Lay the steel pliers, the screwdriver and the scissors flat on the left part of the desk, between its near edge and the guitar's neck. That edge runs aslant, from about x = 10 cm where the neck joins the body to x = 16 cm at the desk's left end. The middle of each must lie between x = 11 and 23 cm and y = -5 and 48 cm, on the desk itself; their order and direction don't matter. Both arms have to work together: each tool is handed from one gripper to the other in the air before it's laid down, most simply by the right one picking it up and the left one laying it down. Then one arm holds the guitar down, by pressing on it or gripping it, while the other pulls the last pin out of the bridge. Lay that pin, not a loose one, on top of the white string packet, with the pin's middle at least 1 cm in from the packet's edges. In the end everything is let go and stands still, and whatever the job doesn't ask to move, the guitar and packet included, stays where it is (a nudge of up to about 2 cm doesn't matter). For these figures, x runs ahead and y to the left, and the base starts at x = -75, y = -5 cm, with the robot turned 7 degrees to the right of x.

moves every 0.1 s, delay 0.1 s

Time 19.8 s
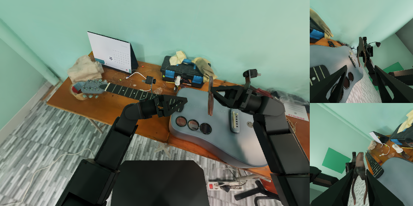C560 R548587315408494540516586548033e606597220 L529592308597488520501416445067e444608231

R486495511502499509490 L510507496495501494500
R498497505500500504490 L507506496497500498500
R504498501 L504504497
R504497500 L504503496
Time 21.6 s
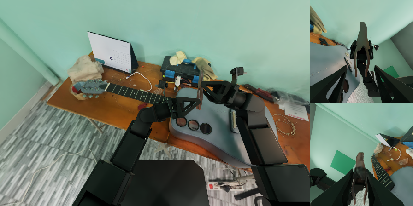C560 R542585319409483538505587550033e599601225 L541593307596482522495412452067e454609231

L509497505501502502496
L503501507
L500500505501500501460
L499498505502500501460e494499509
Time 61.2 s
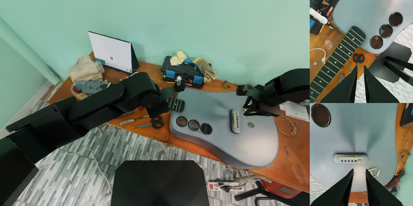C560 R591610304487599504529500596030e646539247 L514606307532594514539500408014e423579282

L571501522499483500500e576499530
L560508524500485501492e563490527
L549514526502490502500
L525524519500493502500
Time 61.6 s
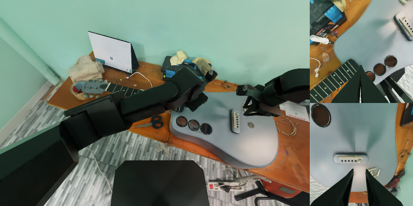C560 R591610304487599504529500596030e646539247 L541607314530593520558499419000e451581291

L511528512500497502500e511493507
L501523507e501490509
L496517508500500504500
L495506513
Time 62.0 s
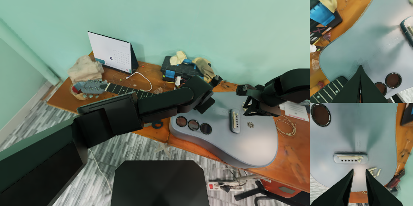C560 R591610304487599504529500596030e646539247 L548617316528594520561498421000e459580293

L497505511
L498505508e498489509
L497507508e498488511
L495510508502500503500
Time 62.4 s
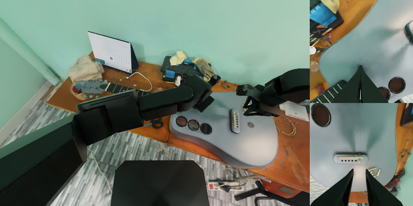C560 R591610304487599504529500596030e646539247 L549618318530593520562497421000e459579294

L496511508
L495510507
L492511506499498502500
L491511506499498503500
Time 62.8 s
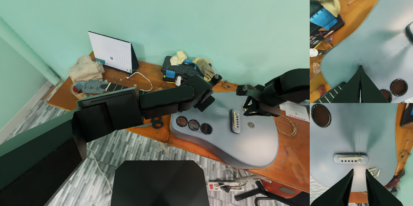C560 R591610304487599504529500596030e646539247 L550618319530593522560499420000e460577296

L493510505499498502500e498496503
L493510505499498502500
L492510505500499503500
L491510504500498503500
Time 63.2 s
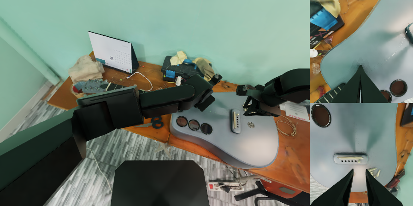C560 R591610304487599504529500596030e646539247 L550618319530593522561499420000e460576296

L491510504500498503500
L492510504500499503500
L492511504499499503500
L491510504499499503500
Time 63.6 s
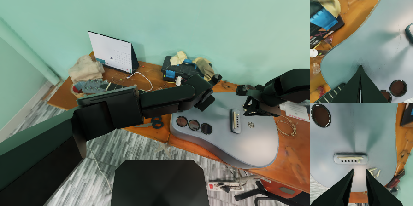C560 R591610304487599504529500596030e646539247 L550618319530593522561499421000e460576297

L491510504500499503500
L491510505500498503500
L491510504500498503500
L491511504499499503500
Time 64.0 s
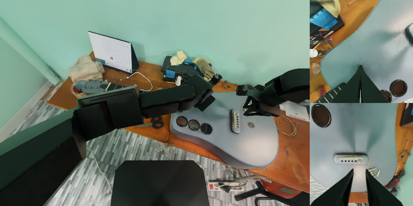C560 R591610304487599504529500596030e646539247 L550618319530593522561499421000e460576297

L491511504499499503500
L491510504500498503500
L491510504500498503500
L492511504499499503500
L492511503499499503500
L491510504500499503500
L491510504500498503500
L491510504499498503500
L492510503499499503500
L491510504500499503500
L491510504500499503500
L491510504499499503500
L491510504499499503500
R496507500 L491510504500498503500
R491515500 L491510505500498503500
R489518497499500501495 L491510504499499503500
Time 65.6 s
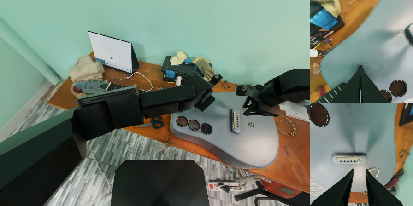C560 R591611305487599505529499596030e645540248 L550618319530593522561499421000e460576297

R494518495498501500495 L491511504499499503500
R501517493497501499495 L491510505500498503500
R501515493 L491510504500498503500
R501511494 L491510504499499503500
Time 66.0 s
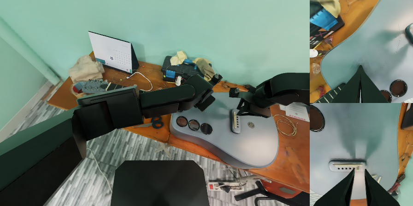C560 R588615306487599506529498596025e644543249 L550618319530593522561499421000e460576297

R501508494 L492510503499499503500
R501507494 L491510504500498503500
R501506494 L491510504500498503500
R501506494 L491511503499499503500
R501506494 L491510503499499503500
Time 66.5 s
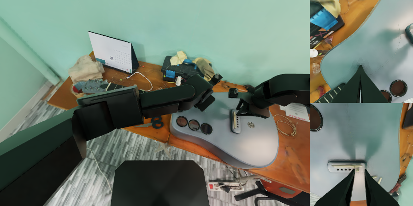C560 R588616306487599505529499596024e644544250 L550618319530593522561499421000e460576297

R501505496 L491510504500499503500
R500503498 L491510505500499503500
L491510504499499503500
L491510504499498503500
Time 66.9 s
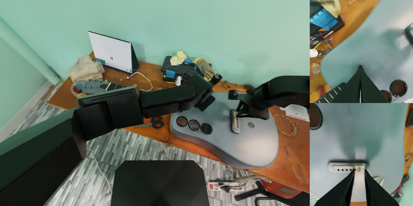C560 R588617305487599504530500596024e644544249 L550618319530593522561499421000e460576297

L491510504500498503500
L491510504500499503500
R500503499 L491511504499499503500
R501506498 L491510504499499503500
R501506498 L491510505500498503500
R501507498 L491510504500498503500
R501506498 L491510504499499503500
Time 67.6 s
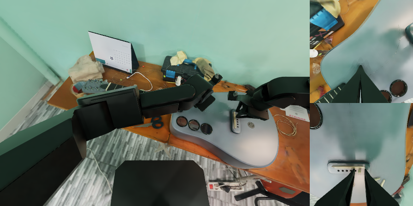C560 R588618304487599504529500596024e644545249 L550618319530593522561499421000e460576297

R501506497 L492511503499499503500
R501507497499501500476 L491510504500498503500
R501506497499501500476 L491510504500498503500
R502505498499502500488 L492510503499499503500
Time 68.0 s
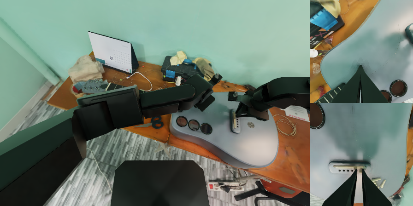C560 R588618304487599504528500596012e644544249 L550618319530593522561499421000e460576297

R501505496499501500495 L492510503499499503500
R501505496499501500495 L491510504500499503500
R501505496499501499495 L491511504500499503500
R502505496 L491510504499499503500
R501505496 L491510504499499503500
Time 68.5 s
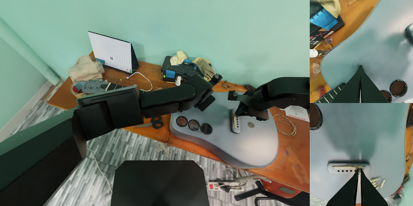C560 R588618305487599505530499596005e644545249 L550618319530593522561499421000e460576297

R501505496 L491510504499498503500
R501505496 L491510504499498503500
R501505496 L492510504
R501505496 L492510504
R501505496 L491510504
R501505496 L491510504
R501499497 L491510504
R500493499 L492510504
R500488499 L492510504
R500483501 L491510504500499503500
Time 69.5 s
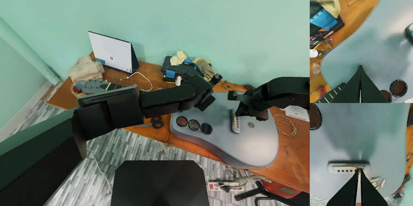C560 R588618304488599504531500595005e644544249 L550618319530593522561499420000e460576297

R499478502 L490510504500498503500e496492507
R499474502 L490510504499498503500e496490508
R498473502502498501495 L490510504500500503500
R497473502502498501495 L489510505
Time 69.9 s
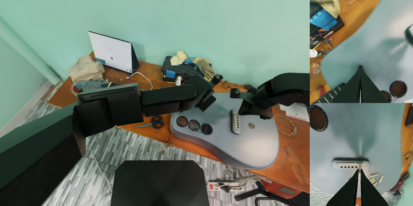C560 R589613304488599502531502595005e645542249 L551618319530593522561499421000e460574298

R501471501504501502495 L485498502500498503500
R507468502507505502495 L481485499499498503500
R518474501512515505495 L472469494504500497517e468485509
R522485498515523508495 L468455493510501490517e454485507
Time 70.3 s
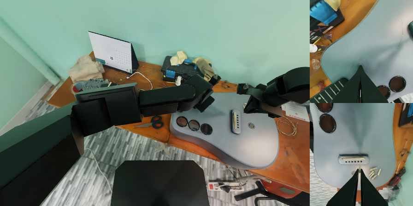C560 R589605304483598508538499593005e647536245 L547617317528594521563499422002e457573299

R529497488513524505495 L467457489512502487534
R524496490514523506495 L472467487513502485523
R521494491514523507495 L476478485509502488525
R521496489513524507495 L477485486506501490515
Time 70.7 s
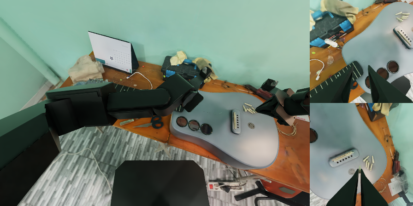C560 R600604303481591538571486569005e650521234 L536604314543584535562501422039e441571298

R520499487512524508495 L487488495504500494508
R517503484511523508495 L493493498
R519503486511523508495 L498495501
R520503488511523509495 L498495501
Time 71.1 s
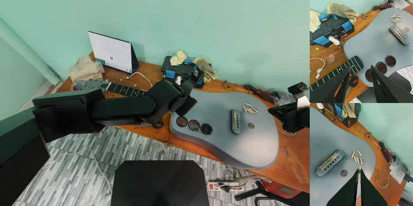C560 R610604302491577563593484533005e650512232 L532602312548580537562500421050e434573295

R527504489512525509495 L498495501
R531506491512525508495 L498495501
R545513494510522506495 L498497502
R558518499510521506495 L498498502
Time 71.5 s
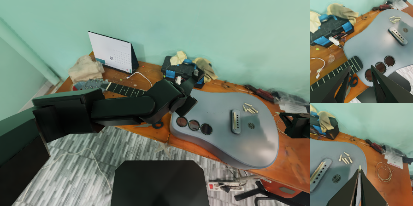C560 R621605299506562578600496496005e650512233 L532601312548579537562499421050e434573295

R572526503505513501495 L498499502
R574531506501504497495 L498499502
R580532510500503495495 L498500501
R580532511499503495495
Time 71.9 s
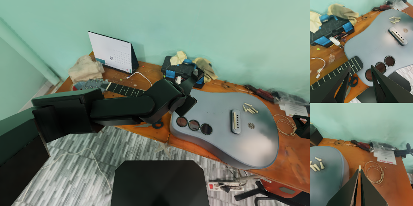C560 R644615300512557581598503483005e650517234 L532600312548579538562499421050e434573295

R574532519500503496495
R570529529502504496495
R558520537504504496495
R549512537505504496495
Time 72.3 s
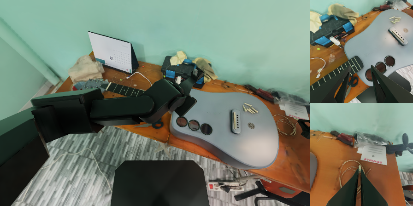C560 R667632304513562578599502483005e649532235 L532600312548579538562500421050e434573295

R538504531505503497495
R532502526504504497495
R524499521503503498495e493519508
R519497519503503499495e494516507
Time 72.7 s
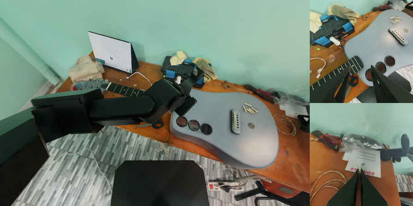C560 R677638311514560579598500482005e646544239 L532600312548579538562500421050e434573295

R511496512504503500495
R506494509503501499495
R502494507
R501494508
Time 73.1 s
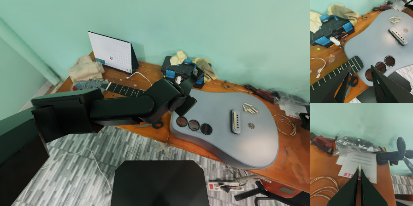C560 R681639314516559579598499480005e645549240 L532600312548579538562500421050e434573295

R501494508
R500494508
R500494508
R500495507
